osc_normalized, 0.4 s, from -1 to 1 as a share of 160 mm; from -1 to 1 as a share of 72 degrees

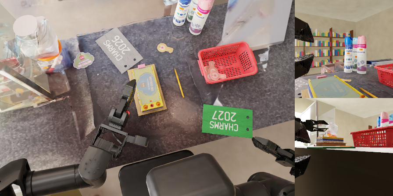R 123 -397 0, 72 69 -3, -2 -2 -100, 27. L 434 39 164, 82 -57 -2, -1 1 -100, 26. Camera 166 54 931, 25 -6 -97, -25 -97 0

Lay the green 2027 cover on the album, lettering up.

[0.072, 0.069, -0.002, 0.000, 0.000, 0.000, 0.46, 0.000, 0.000, 0.000, 0.000, 0.000, 0.000, 0.46]
